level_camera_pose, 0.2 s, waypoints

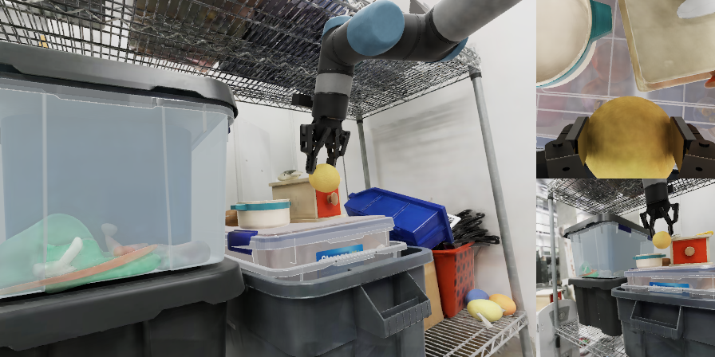R 125 -88 595, -19 94 27, 81 0 58, 50. Camera 287, 1 -12 99, 100 8 0
R531478399481594527581500558050

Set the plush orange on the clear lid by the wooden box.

R541486406486597519580500560010
